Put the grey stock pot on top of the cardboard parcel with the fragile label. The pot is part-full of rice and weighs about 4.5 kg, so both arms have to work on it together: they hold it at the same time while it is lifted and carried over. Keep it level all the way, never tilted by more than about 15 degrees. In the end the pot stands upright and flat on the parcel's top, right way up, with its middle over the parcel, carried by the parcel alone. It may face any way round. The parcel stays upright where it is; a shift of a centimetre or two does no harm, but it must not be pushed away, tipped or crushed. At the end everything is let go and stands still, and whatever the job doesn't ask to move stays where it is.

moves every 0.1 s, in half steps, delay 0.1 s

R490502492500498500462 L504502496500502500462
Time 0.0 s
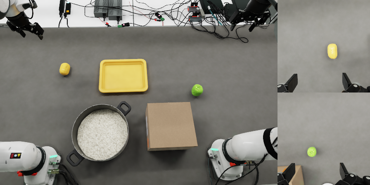C567 R627651395499600491600501496089e632594283 L364675400496600504599504487089e370594278

R481504483500496500463 L510502490500502500462
R457508464500492500463 L519506481500506498464
R438512445502488500479 L529506471500510498480
R438508441502488500494 L531504469500510498500
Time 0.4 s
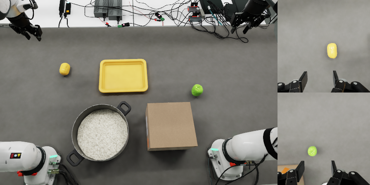C567 R623653393499599490600501499052e632593281 L365676399496600503599504486052e370594278

R435508433504488500500 L535500463502512498500
R433508429506488500500 L536496457504514496500
R429512425506488502500 L538496453504516496500
R444510440506492502500 L532494457504512496500
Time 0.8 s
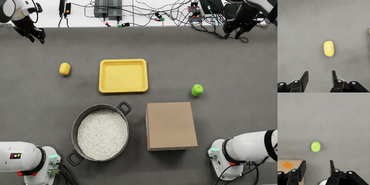C567 R613654385501599490600500508052e631592275 L370678396496600502598504482052e370594276

R442512438506492502500 L534494455504512496500
R438512437506492502500 L536496455504512494500
R429514431504490504500 L540498454504514494500
R440512444504494504500 L534496459504512494500
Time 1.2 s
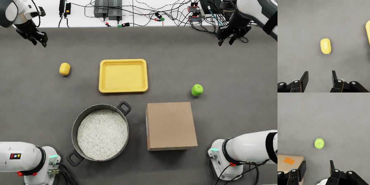C567 R604656376502600490599500515052e631591267 L374679391497600502597504477052e371593271

R438512441504492504500 L536496457504514492500
R436512439506492504500 L538498457504514492500
R429514433506490504500 L542498454504514492500
R442510444504492504500 L536498459504512494500
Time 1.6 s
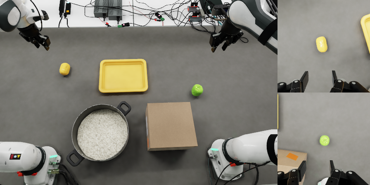C567 R596658370502600491598500520052e631591262 L377680388498600502596503472052e371592268

R440512440504492504500 L538496457504512492500
R438512437504492504500 L538496457504514492500
R429516433504490504500 L542498454504516492500
R442512444506492504500 L534496459504512492500
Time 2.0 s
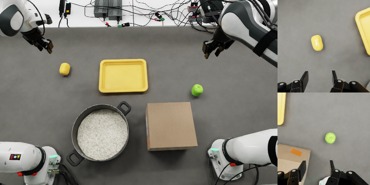C567 R587660362503600491596500527052e631591258 L381681384499600502595502467052e372591265

R440512442506492504500 L536498457504512492500
R438512439506492504500 L538498457504514492500
R431514433504490504500 L542498454506516492500
R444512446504492504500 L536496461506512494500
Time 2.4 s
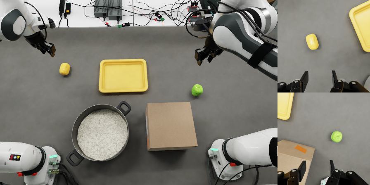C567 R578662354503600492594500533052e631592254 L386683380500600501593501463052e372591261

R442512444504492504500 L536496457506512494500
R440514442504490504500 L536498455504514492500
R433516435504488504500 L540500454504516492500
R446512446504492504500 L534498461504512492500
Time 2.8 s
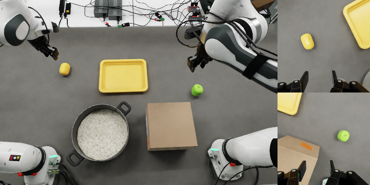C567 R569664347504600492592500540052e631592252 L390684376501600502591500458052e372591258

R444512444504492504500 L534498459504512492500
R440512442504490504500 L536498457504514492500
R433516435504488504500 L540498454506516492500
R446512446504492504500 L534496461506512492500
